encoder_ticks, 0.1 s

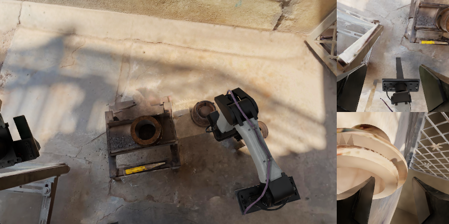R joints 9 174 69 13 68 1, 258 -428 122, 13 -92 -37, 8 -36 93, 60. L joints 11 86 111 -86 5 10, 283 354 671, 48 0 -88, 0 -100 0, 86. Camera 100 16 1328, 27 -7 -96, -24 -97 0
2150,4028,2835,2191,2826,2060,60,2170,3032,3310,1065,2108,2157,86

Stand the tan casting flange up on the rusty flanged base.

2121,4041,2813,2333,2832,1961,60,2170,3032,3310,1065,2108,2157,87
